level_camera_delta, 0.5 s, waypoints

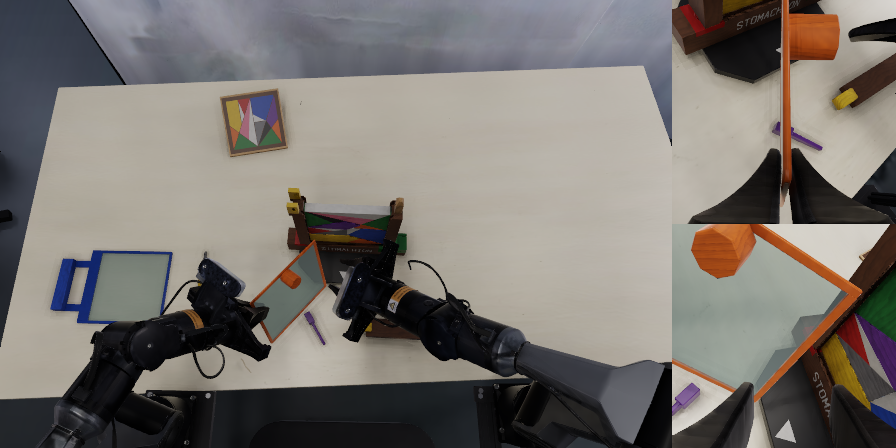R 3 753 207, -62 62 48, 39 -28 87, 39. L -130 743 147, 53 77 35, 76 -25 -60, 3. Camera 907, -1 93 37, 100 1 0

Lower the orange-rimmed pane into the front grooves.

R511494464427536522501 L500500500500500500497
